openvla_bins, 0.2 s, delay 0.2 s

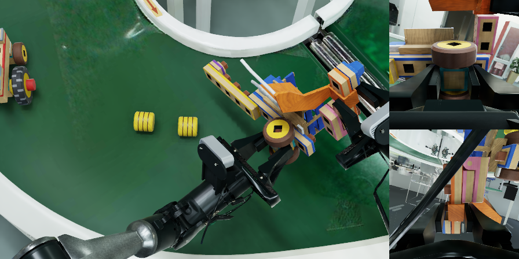R 237 -51 796, -47 -61 64, -80 60 -1, 30. L 148 20 887, 78 -61 12, 54 57 -62, 31. Camera 1019, 0 -43 -90

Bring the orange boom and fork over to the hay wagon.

125 128 137 122 121 128 0 128 128 128 128 128 128 1
